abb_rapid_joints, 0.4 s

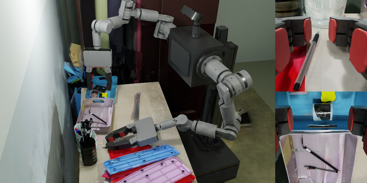R joints 14 85 0 -46 -81 -100 -26, 524 -284 126, 0 0 -100, -92 38 0, 106. L joints -67 -93 138 -103 82 36 -67, 597 159 32, 94 -20 -27, -23 -97 -6, 43. Camera 874 1408 1261, -29 -77 -56, -94 35 0
T_ROB_R: MoveAbsJ [14.2,85.1,0.0,-45.6,-81.1,-100.4,-26.4], vmax, fine, tool0;
T_ROB_R: g_MoveTo 106.0;
T_ROB_L: MoveAbsJ [-67.3,-92.8,137.6,-103.4,81.6,36.2,-67.5], vmax, fine, tool0;
T_ROB_L: g_MoveTo 42.6;

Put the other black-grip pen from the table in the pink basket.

T_ROB_R: g_MoveTo 105.6;
T_ROB_L: MoveAbsJ [-67.2,-93.3,136.3,-100.9,84.6,34.6,-70.6], vmax, fine, tool0;
T_ROB_L: g_MoveTo 39.6;
